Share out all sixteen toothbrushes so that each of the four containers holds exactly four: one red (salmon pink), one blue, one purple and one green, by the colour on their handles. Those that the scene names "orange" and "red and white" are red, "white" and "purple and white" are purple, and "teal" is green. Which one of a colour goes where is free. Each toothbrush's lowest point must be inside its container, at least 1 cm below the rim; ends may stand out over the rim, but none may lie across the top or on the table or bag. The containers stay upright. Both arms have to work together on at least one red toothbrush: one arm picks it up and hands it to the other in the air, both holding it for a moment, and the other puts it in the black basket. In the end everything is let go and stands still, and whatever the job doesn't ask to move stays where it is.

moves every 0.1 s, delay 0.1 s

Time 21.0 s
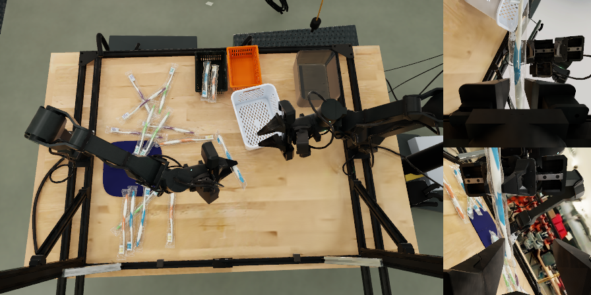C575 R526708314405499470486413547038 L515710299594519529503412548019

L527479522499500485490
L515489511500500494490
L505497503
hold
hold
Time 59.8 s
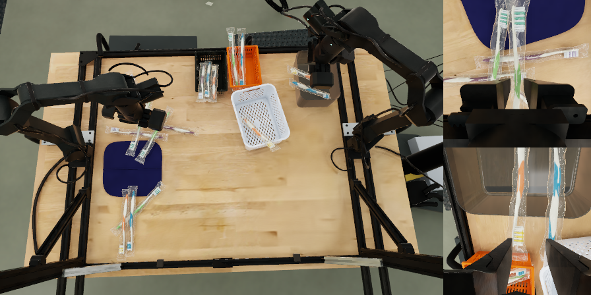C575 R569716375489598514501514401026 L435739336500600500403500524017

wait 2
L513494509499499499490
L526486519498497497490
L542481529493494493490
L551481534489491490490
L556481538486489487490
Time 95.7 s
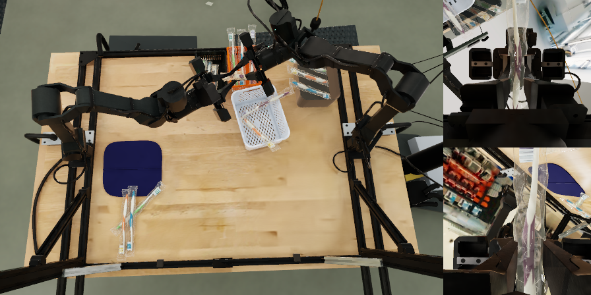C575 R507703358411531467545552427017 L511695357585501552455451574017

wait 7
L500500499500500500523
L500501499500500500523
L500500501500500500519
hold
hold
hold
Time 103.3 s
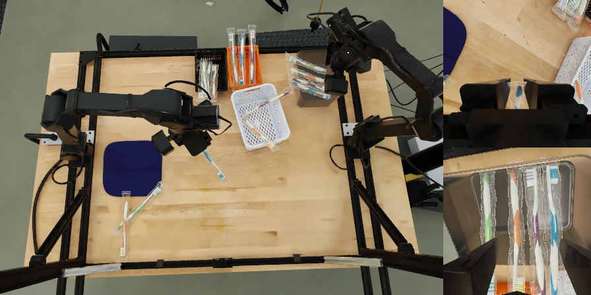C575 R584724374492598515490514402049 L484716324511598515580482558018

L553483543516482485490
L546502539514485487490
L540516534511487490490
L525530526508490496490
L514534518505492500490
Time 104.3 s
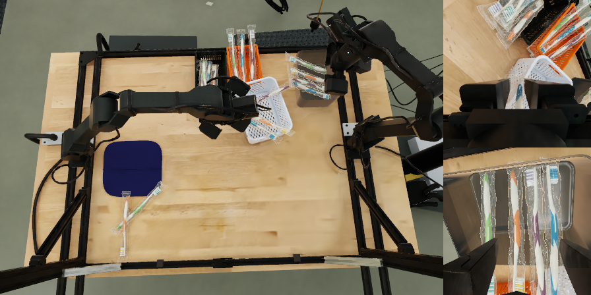C575 R584724374492598515490514402049 L507726347516587546554453570022

hold
hold
hold
hold
R495491496500496499500 L494493492
R490483492500492499500 L488486484499502501500
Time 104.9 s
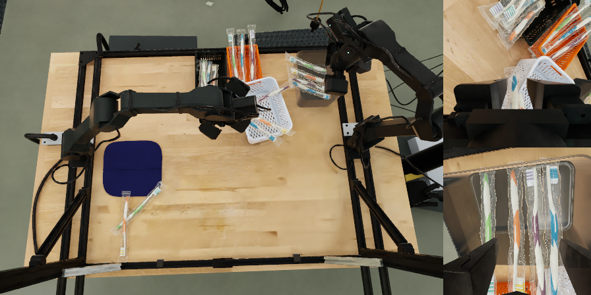C575 R583723373491598515491515401049 L506726347515587546554454570027

R475483482501474496500 L472490471498506504506
R463488473501458493500 L460498462497509507506
R459493470502449491482 L452509458496512509500
R462495471502448492482 L451511457495514509500
R465498473501447493489 L450513459495516509500
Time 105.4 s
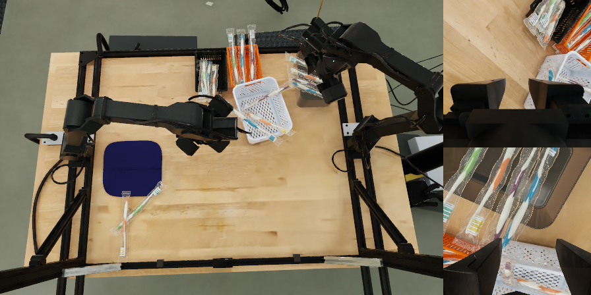C575 R569717362493599512549514414038 L491724330513591540567463564032

R466498475501447493500 L451513458494517510500
R467498476501447493500 L450514458494517510500
R466498475500446494500 L450514459493517509500
R466498476500446495500 L450514459493518509500
R466498475499446496500 L451513459492518508500
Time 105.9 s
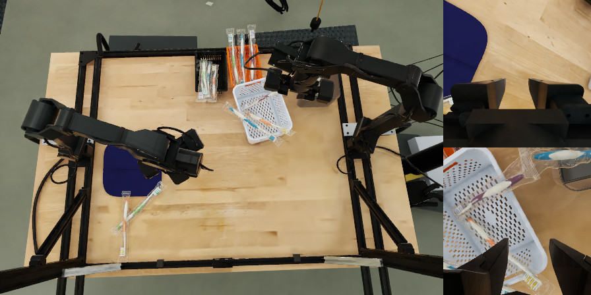C575 R553717349496600507599505489032 L467731308507596526588481544032

R464499474499446497500 L450514458493518508500
R463500474499446497500 L450514458493518507500
R462507472499449497500 L450514458493517506500
R462513472499453498500 L450514459493516505500
R474521481499468499500 L452515460493514504500
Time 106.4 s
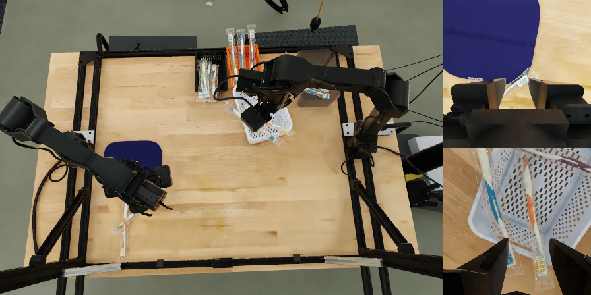C575 R535719335498600502569500572032 L443737286502599513599496517032

R487525490499482500500 L453515461494512504500
R496517498500494500500 L467516473496507502500
R499506500 L480516484498503501500
L492510494
L498503498
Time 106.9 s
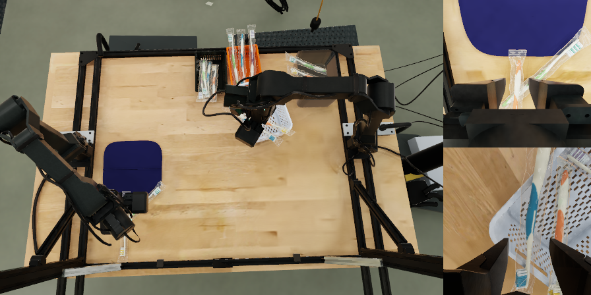C575 R530726331498600500550501587032 L427745272499600505600501503032

hold
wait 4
R500508502500504500500 L500509501
R501518503500507499500 L500519502
R502520502499505499500 L500521502
R500517501 L500517501
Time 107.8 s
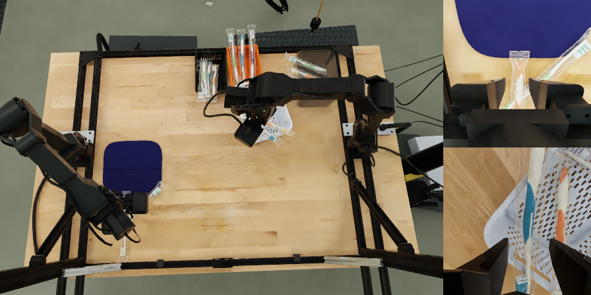C575 R530730331499600501555500584032 L426750272499600505600501503032

R499510500 L500510501
R500506500 L500506501
R501503500500500500467 L500504500501501500468
R500502500500500500467 L500503500501501500468
R499501500500500500480 L500501499500500500481
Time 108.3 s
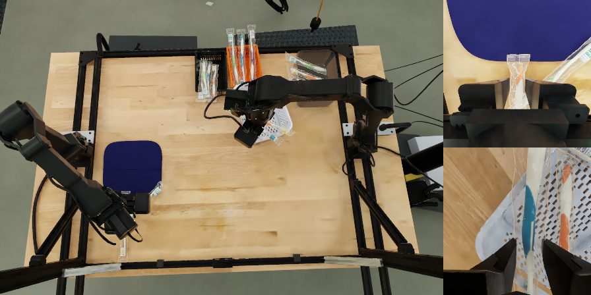C575 R530734332499600500556500583019 L426754272499600505600501503019

R500501500500500500483 L500500500500500500483
R500490500500500500483 L500489501500500500483
R501479500500500500483 L499478501500500500484
R500466500 L500467500
R501461500 L500462500
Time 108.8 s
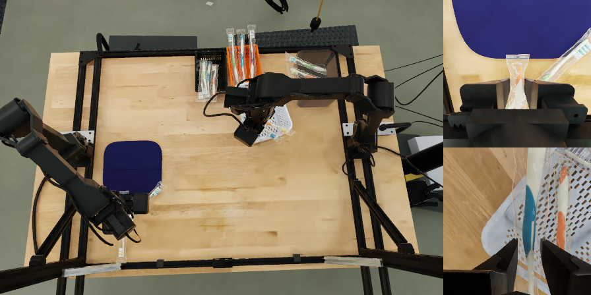C575 R530729332499600500556500583017 L426748272499600505600500503018

R500475499 L500475500
R500492500 L500491501
hold
hold
hold
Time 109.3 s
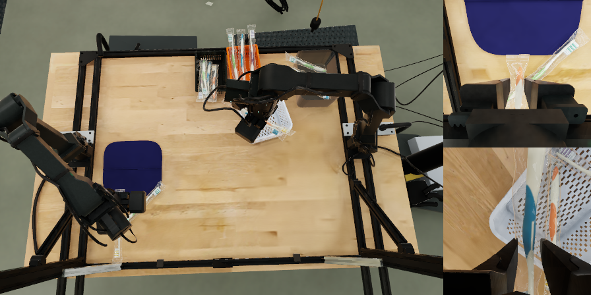C575 R530721332499600500556500583017 L426740272499600505600501503018

hold
R498505512501495505490
R497510524501491510490
R496516532504479522490
R495519532507470531490
R494522528511468534490
R495522525513472532490
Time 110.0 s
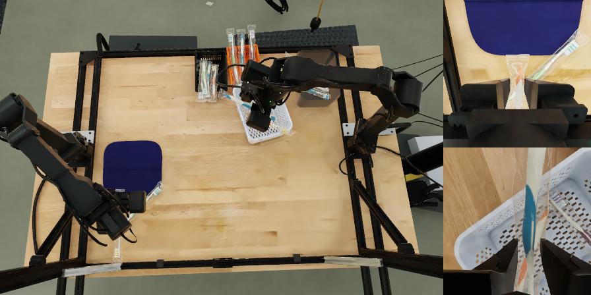C575 R528728344466594500525509596017 L426740272499600505600500503018

R496523517512480525490
R498522511510485518490
R499518504505493509490
R500514501501497503490
R499508500500500501514
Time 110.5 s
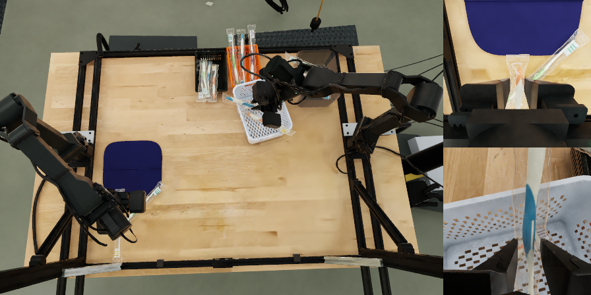C575 R526739350437578498496499600017 L426740272499600505600500503018

R500504501500500500509
R500501500500500500507
hold
hold
hold
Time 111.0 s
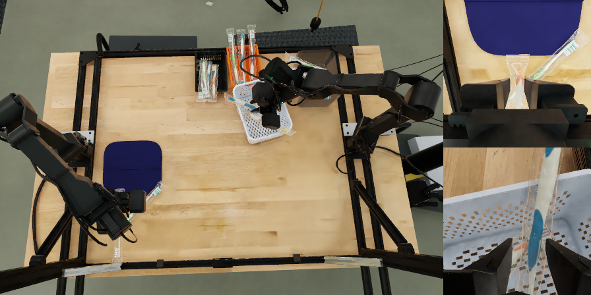C575 R526740350437578498496499600026 L426740272499600505600500503018

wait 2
R508488496500500498500 L509494513
R516478492501499496500 L518489527501501498490
R512477480503492479500 L531484543502501495490
R505482469504487463500 L536484553504501494490
R498491462506484456480 L540484557505501494490
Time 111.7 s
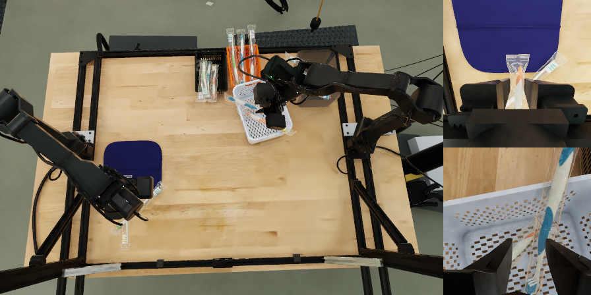C575 R530733345453588497489498599026 L434736285503600507600497503018

R494501461506485456480 L540484557505502493490
R492515469503491474490 L540483557505502493490
R494525478501497491500 L540483557505501492490
R494520487 L540483557506502492490
R493506487 L540483557506502492490
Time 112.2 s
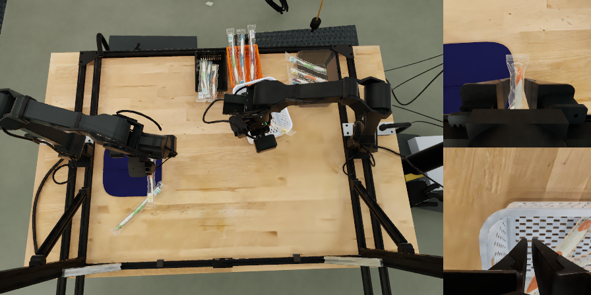C575 R528739329498600499471500596004 L455727317515597517599485499018

R494499488 L541482557507502492490
R494500487 L541482558507501492490
R494500487 L540482558507501491490
R494499487 L539483558507502491490
R494499489 L540482557507502492490
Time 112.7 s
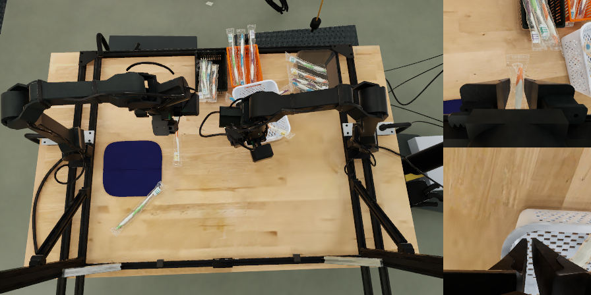C575 R526739323499600499471500596004 L472719344527593527596474494018

R496500493 L540482557507502492490
R498499497 L540481557507502492490
R499497499 L540482558507502492490
R501489502 L540481557507502492490
R502481505 L540481557506502492490
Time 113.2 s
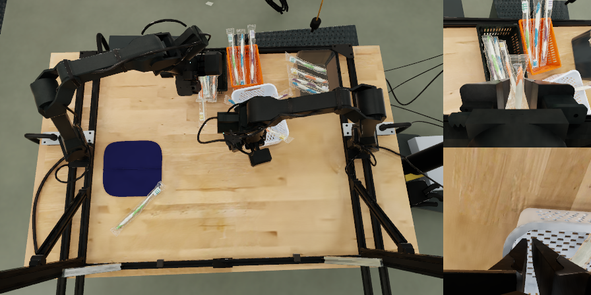C575 R525738321499600499471500596004 L490711374540584536592463487018

R502471507 L539480557508502490490
R503465506 L540482557509502489490
R502477504 L538492555510501487490
R500492501 L536501553510501486490
L529525540507501491490
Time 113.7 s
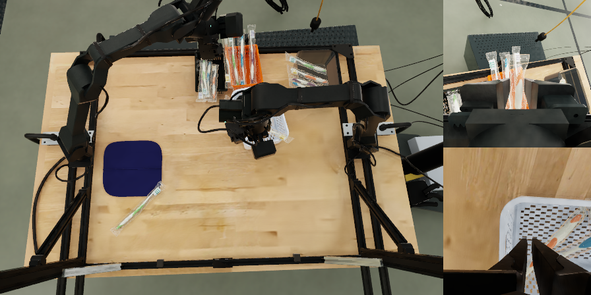C575 R526726323499600499472500596004 L509706403554570547583450478018

L521543529504501497490
L511549515500500502490
L505547506497500505490
L501530502497500504490
L500520501498500503490
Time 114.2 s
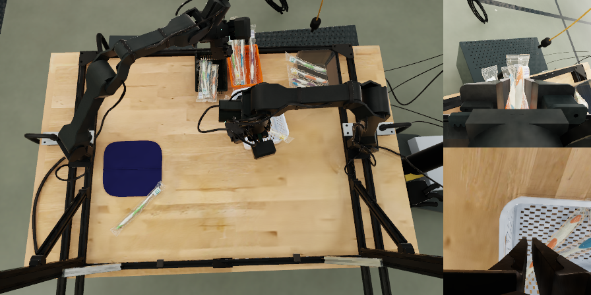C575 R526726323498600499472500596004 L515726413556568548583449476018

L500509500500500501514
L501505500500500500509
L500503500500500500507
hold
hold
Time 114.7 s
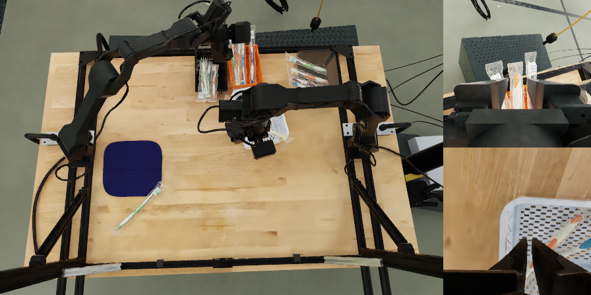C575 R526726323499600499471500596004 L515730413555569547583450476027

hold
hold
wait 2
R511492495499499503522 L490489492500501501500
R523485489499498506522 L481477485500501502500
R537477482498493516537 L469470471499502505513
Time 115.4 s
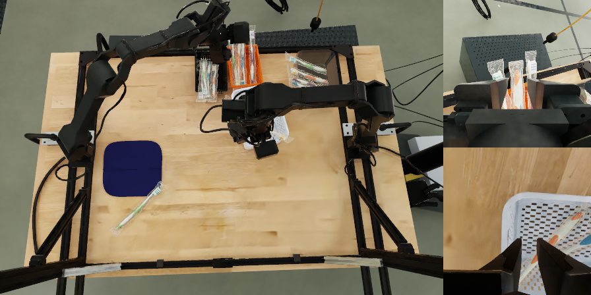C575 R530723322495600499470499595024 L512726410555570547584451476027

R544472478497489526526 L461469461499504508513
R546469477498487531515 L458478451498505510508
R547469477499488531500 L459488446498506511500
R539475482500492520500 L462502443498506511500
R530481486500496510500 L466510440497507511500
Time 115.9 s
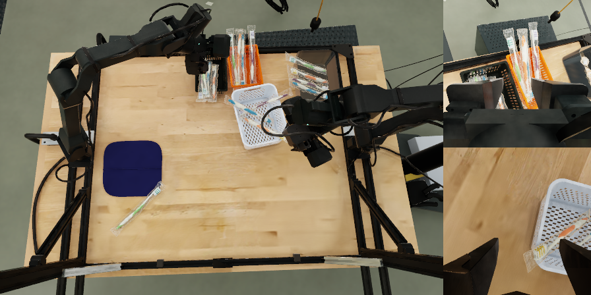C575 R550709312455589490456488589049 L495715388548578540588462470039

R515491494500499504500 L467517440497507512500
R505497498 L468517440497507512500
L468518440496508512500
L468518440496508513500
L468517440496508513500
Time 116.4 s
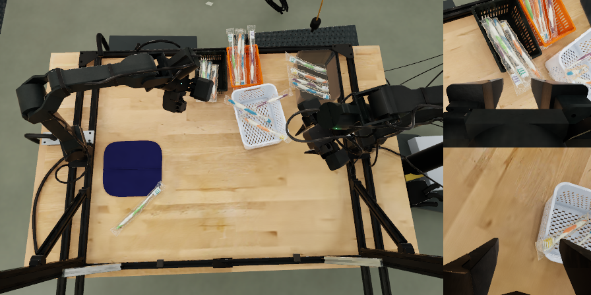C575 R556706310450586489455485588049 L480722357535589529589478460039

L468517440496508512500
L468517440495509511500
L467517440495509512500
L467517440494509512500
L468517440494509511500
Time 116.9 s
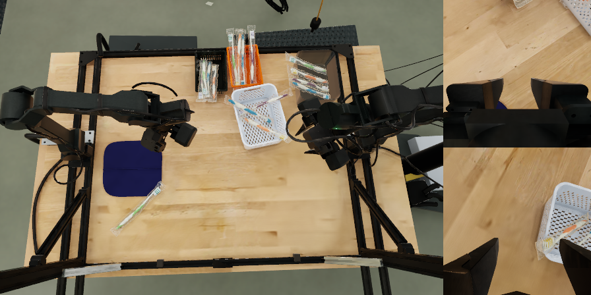C575 R556706310449586489455485588049 L466730327520596518585492448039

L468516439494509510500
L468515439495508509500
L467516440495507509500
L467516440495507508500
L468518441495507507500
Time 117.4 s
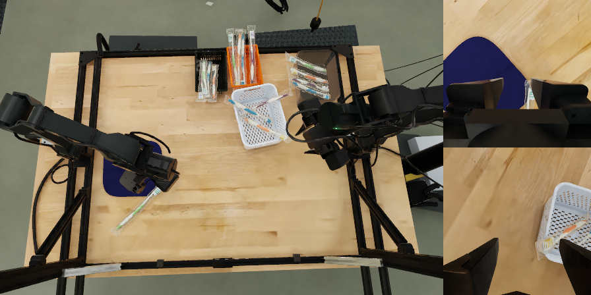C575 R556706310449586489455485588049 L451737295507600506577499437039

L469519443495506507500
L478519459497504505500
L486518474498502503500
L494511489
L498504497
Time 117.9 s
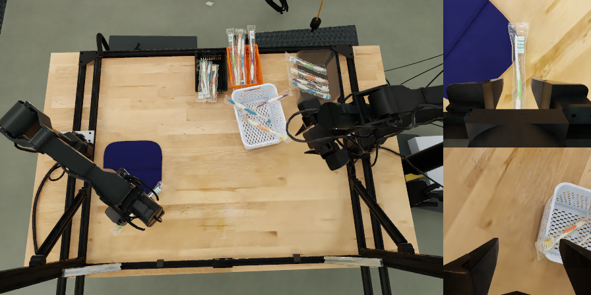C575 R556706310449586489455485588049 L441746274500600500572500431039

hold
hold
hold
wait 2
L500510500
L500520499
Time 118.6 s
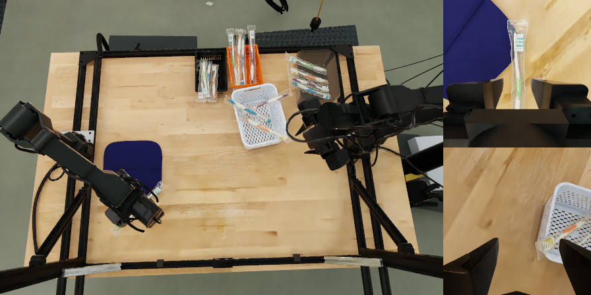C575 R556706310449586489455485588049 L441747274499600500572500431039

L500521499
L501516500
L500510500
L500506500
L500504500501500500462
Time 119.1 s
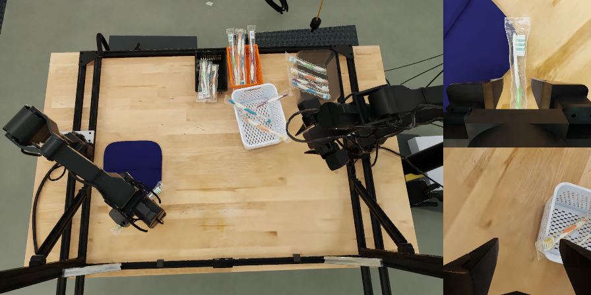C575 R556706310449586489455485588049 L441754274499600500572500431039

L500503501501500500462
L500501500500500500475
L499500500500499500484
L499489501500500500484
L499478501500500500484
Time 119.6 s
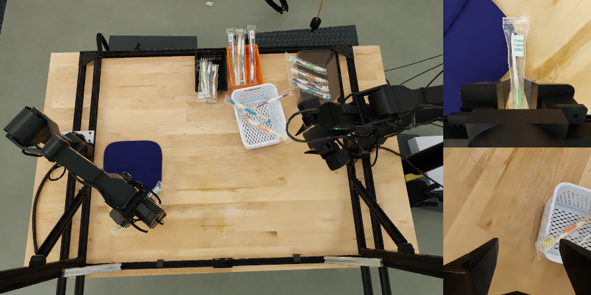C575 R556706310449586489455485588049 L441755273500600500573500431017

L500467500
L500461500
L500475501
L500491500
hold
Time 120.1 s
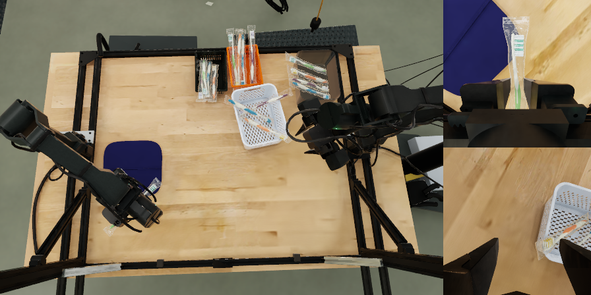C575 R556706310449586489455485588049 L441741274500600500573500431017

hold
hold
R510501502 L514493508500497499490
R521501503 L527486516499494498490
R526501504 L545480525496487495490
R524501505501500499500 L554478530495482493490
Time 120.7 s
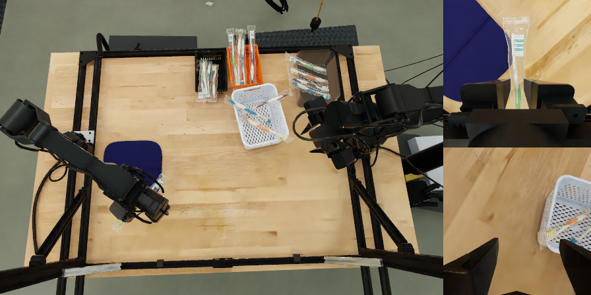C575 R562706311449585489455485588049 L450737280502600499578497438017

R514501503 L560477533493478492490
R505501501 L559478533492476492490
L559478533490473492490
L559477532489472492490
L560477533487471493490
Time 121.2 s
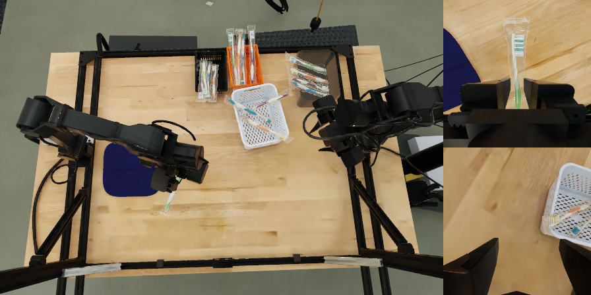C575 R566706312450586489455485588049 L476727296518598490594480473017

L560476533486472493490
L559477533484472494490
L559476533483472494490
L559476533482473493490
L559477533481474491490
